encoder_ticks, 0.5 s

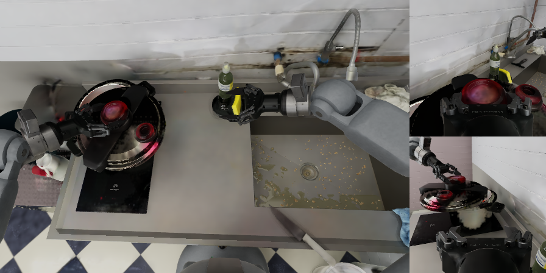R joints -138 -37 101 98 86 -13 -35, 521 0 305, 22 90 -38, 97 -24 0, 86. L joints 139 -9 -112 -103 -70 31 47, 497 334 305, 63 -64 -44, -72 -70 0, 80. Camera 139 6 899, 42 8 -91, 3 -100 -7
473,1623,3196,3168,3031,1903,1649,86,3633,1942,772,880,1255,2397,2584,80

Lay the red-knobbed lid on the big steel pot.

473,1623,3196,3168,3031,1903,1649,86,3662,2095,801,1189,1279,2286,2712,39
